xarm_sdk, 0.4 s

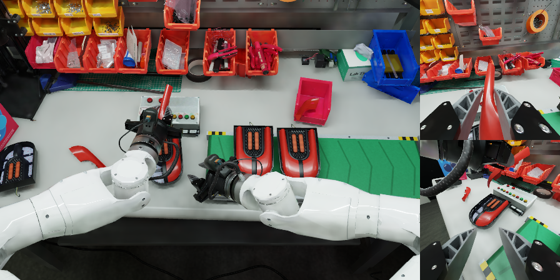R 466 44 107, 56 63 -53, 75 -67 0, 40. L 622 134 187, 94 -16 -29, -19 -98 -9, 19. Camera -9 -12 965, 56 2 -83, -2 -100 -4
right.set_servo_cartesian([466.5, 44.2, 106.9, -179.8, -58.0, 48.1])
right.set_gripper_position(420)
left.set_servo_cartesian([622.1, 134.2, 187.3, -163.2, -72.4, -27.2])
left.set_gripper_position(201)

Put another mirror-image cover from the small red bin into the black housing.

right.set_servo_cartesian([465.1, 44.7, 106.8, -179.7, -58.0, 48.1])
right.set_gripper_position(422)
left.set_servo_cartesian([590.7, 160.0, 140.0, -164.0, -63.3, -15.1])
left.set_gripper_position(59)
